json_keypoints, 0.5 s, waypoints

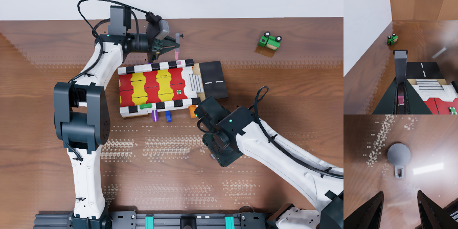R 208 -92 73, 0 1 -100, -83 -56 0, 46. L 530 35 162, 16 -94 -29, -99 -16 -2, 9. Camera 54 30 794, 35 2 -93, 0 -100 -2
{"right": {"points": [207.9, -92.3, 192.8, 235.1, -72.9, 72.9, 180.2, -110.3, 72.8]}, "left": {"points": [511.1, 148.2, 195.8, 516.0, 32.4, 161.3, 544.8, 37.2, 161.8]}}

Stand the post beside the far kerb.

{"right": {"points": [208.0, -92.2, 192.9, 234.8, -73.0, 72.9, 180.8, -109.8, 72.8]}, "left": {"points": [510.3, 138.9, 186.7, 512.0, 22.3, 156.9, 531.9, 24.4, 156.6]}}
